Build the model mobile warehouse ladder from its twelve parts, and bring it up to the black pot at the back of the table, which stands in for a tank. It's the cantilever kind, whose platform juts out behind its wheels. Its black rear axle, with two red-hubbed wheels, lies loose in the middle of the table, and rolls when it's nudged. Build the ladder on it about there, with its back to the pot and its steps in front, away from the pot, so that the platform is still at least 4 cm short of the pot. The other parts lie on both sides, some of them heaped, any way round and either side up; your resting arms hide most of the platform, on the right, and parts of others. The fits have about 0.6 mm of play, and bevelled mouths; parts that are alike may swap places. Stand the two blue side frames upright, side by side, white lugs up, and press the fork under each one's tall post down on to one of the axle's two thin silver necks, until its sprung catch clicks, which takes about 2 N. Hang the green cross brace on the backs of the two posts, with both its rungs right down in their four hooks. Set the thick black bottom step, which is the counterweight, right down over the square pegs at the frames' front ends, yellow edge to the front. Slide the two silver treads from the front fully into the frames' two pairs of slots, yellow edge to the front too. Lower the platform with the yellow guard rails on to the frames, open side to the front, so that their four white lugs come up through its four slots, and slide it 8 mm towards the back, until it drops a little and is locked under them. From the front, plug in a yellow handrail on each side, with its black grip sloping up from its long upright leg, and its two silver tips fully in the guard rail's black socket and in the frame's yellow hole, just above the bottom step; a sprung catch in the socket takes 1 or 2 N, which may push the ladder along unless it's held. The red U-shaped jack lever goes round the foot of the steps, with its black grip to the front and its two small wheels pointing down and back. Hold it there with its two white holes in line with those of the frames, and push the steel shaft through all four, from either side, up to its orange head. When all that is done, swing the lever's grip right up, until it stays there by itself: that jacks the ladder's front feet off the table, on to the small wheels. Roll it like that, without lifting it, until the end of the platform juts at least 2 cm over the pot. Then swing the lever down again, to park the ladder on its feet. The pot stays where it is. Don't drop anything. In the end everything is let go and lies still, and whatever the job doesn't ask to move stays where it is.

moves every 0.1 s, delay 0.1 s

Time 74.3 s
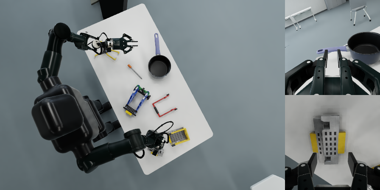C582 R532868204505596471457476413059e495754224 L495825382595529514495470595024e388762369

R499514499
R500509500
R500507500
R500507500
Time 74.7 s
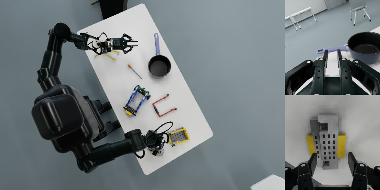C582 R532872203505596471457476413059e495758224 L495825382595529514495470595024e388762369

R499508499
R499506499
R500506500
R500507501
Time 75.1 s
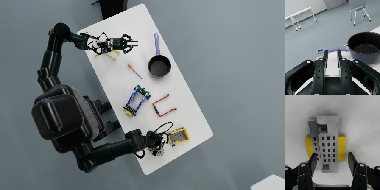C582 R532875203505596471457476413059e496760223 L495825382595529514495470595024e388762369

R499506500
R499503500500499501460
R500501500500499500460
R500501500500500500460
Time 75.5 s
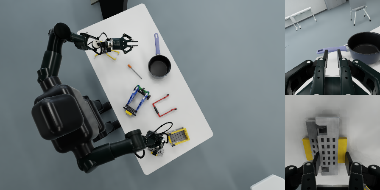C582 R532876203505596471458476413047e496762223 L495825382595529514495470595024e388762369

R500501500499500500460
R500501500499500500460
hold
hold
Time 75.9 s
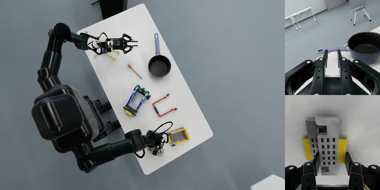C582 R532876203505595470458475413047e495762224 L495825382595529514495470595024e388762369

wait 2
R500493500
R500486500
R502478502
R502475504
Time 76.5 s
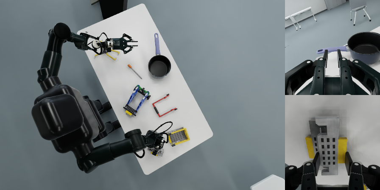C582 R532873203505595470458475413047e495758224 L495825382595529514495470595024e388762369

R501473505
R501473504
R501483502
R502493500
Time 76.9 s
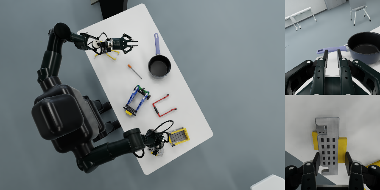C582 R532864205505595471458475413047e494750225 L495825382595529514495470595024e388762369

hold
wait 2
R495498509505505500490
R489497519510509501490
R486495527513512501490
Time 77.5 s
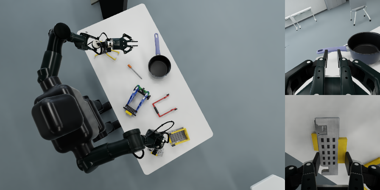C582 R530863207504597475454479414047e494748224 L495825382595529514495470595024e388762369

R487494529514513501490
R489494531514513500490
R490493531514514500490
R490492532514514501490
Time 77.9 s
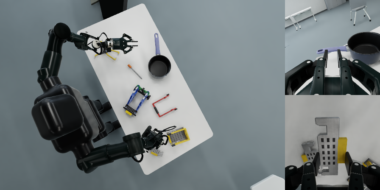C582 R526861218500600491441493420047e494743221 L495825382595529514495470595024e388762369

R492490532513514500490
R494489532513514500490
R495488532513514501490
R498487531513514500490
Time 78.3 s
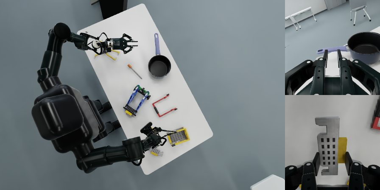C582 R522858231499599511425507434047e494738217 L495825382595529514495470595024e388762369

R498486531513514500490
R499484529513515501490
R500483528513515501490
R502483527512515500490
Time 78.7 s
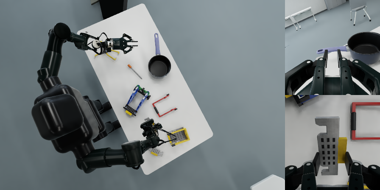C582 R521852243503596529413517454047e493734212 L495825382595529514495470595024e388762369

R502483526511515501490
R504481524512515501490
R505481522512515501490
R505481520511516502490
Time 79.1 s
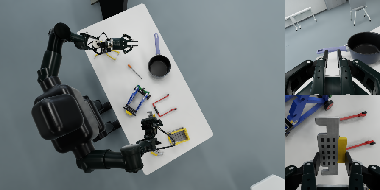C582 R522844255511588545404522481047e493731208 L495825382595529514495470595024e388762369

R505481519510516502490
R506480517510516501490
R506481515510516502490
R506482512510516502490e499498484
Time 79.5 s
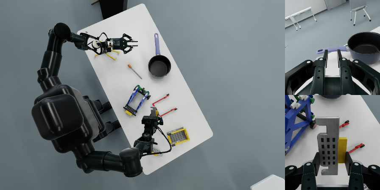C582 R525837262521581554402520508047e492729203 L495825382595529514495470595024e388762369

R507482510510516502490e499499484
R506483508509517503490
R506484506508517504490
R505484505508516504490
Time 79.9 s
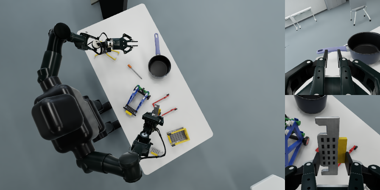C582 R528830266532575558407514534047e491728198 L495825382595529514495470595024e388762369

R505485502508516503490
R504487500508517504490
R503488499508517505490
R502490498507516505490
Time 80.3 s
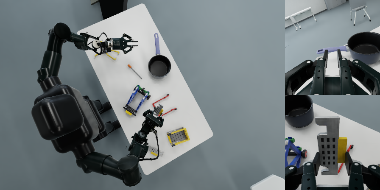C582 R530824266543571557418503557047e491728195 L495825382595529514495470595024e388762369

R501491496506517505490
R499494494505517506490
R497495493505516506490
R496497491505516507490
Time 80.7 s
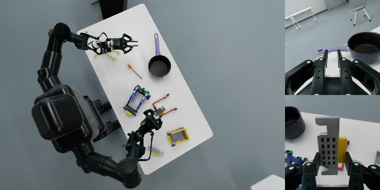C582 R530821264550570550436492576047e490728193 L495825382595529514495470595024e388762369

R494498490504517508490
R492500490503517508490
R489502490503516508490
R487504488502516509490
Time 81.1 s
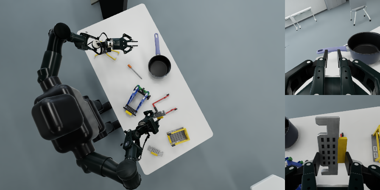C582 R528821259554574541459481589047e490728191 L495825382595529514495470595024e388762369

R485506487502516509490
R482507488501515510490e497493509
R479510488500515511490e497491512
R479507492500514509490
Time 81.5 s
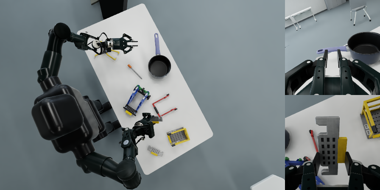C582 R521825253551581529485475596047e490727192 L495825382595529514495470595024e388762369

R475509491500514511490
R471512491499513513490
R469513492498513513490e498495514
R467514495497512513490e498493520
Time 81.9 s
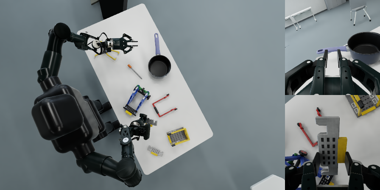C582 R511829249541589518511476596047e490727194 L495825382595529514495470595024e388762369

R469511499497510513490
R468512504498510514490
R467515506498510514490
R478511505498506509490e498498520
